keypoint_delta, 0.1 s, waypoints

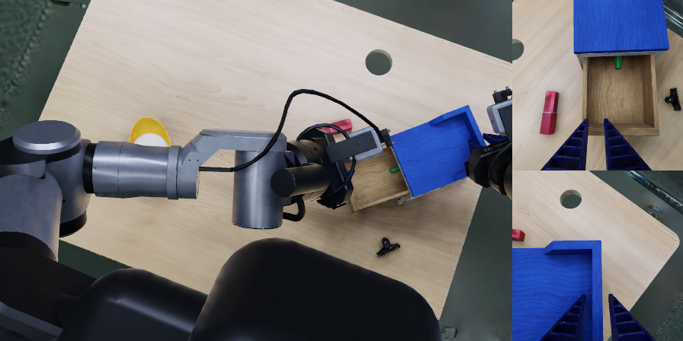R 360 1083 227, -21 81 55, 93 0 36, 25. L 150 1095 186, 56 80 20, 34 0 -94, 18. Camera 1226, 0 99 16, 100 0 0

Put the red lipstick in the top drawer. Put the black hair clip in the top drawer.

R502491494495500499504501502 L483501510506496495501496509
